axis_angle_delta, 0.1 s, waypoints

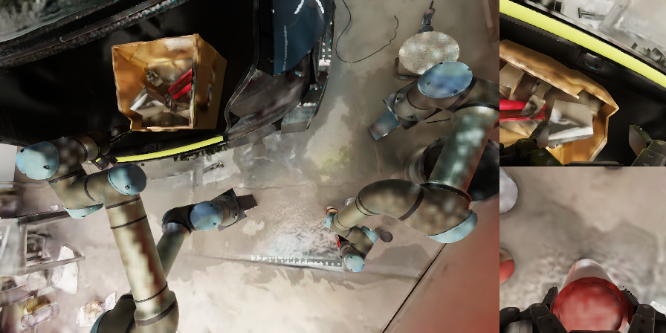R -464 58 118, 0 -1 -100, -100 10 0, 70. L 379 542 860, 47 2 -88, -2 100 2, 87. Camera -86 63 1444, 21 19 -96, -47 -84 -27

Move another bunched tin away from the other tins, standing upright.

right position: 0.0 -0.1 -0.6; rotation: 0.36 0.90 -0.23 0.2; gripper: 3.0
